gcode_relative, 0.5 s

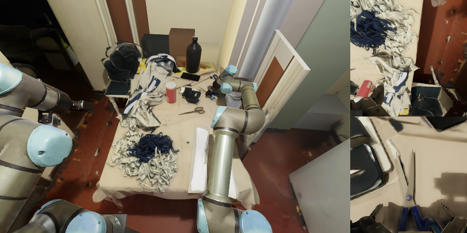R 963 -318 19, 30 29 -91, 69 -72 0, 87. L 377 357 444, 50 -1 -87, 2 100 0, 88. Camera -47 -15 907, 64 -1 -77, -1 -100 0

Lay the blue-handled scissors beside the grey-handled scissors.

T1 G91 G1 X0.1 Y0.4 Z-1.4 A0.0 B0.0 C0.0 S26.8
